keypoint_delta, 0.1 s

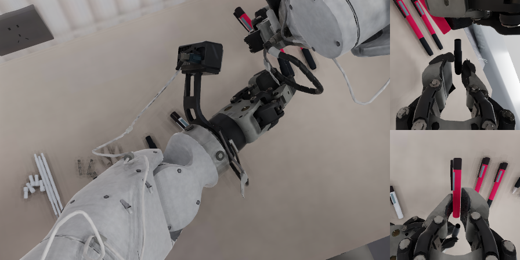R 89 650 353, -26 90 35, 81 0 58, 10. L 123 674 285, 71 22 67, 52 -80 -29, 10. Camera 745, 0 95 31, 100 0 0

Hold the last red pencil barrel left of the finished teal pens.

R500500500508500506492500494 L498502504497504502507489497
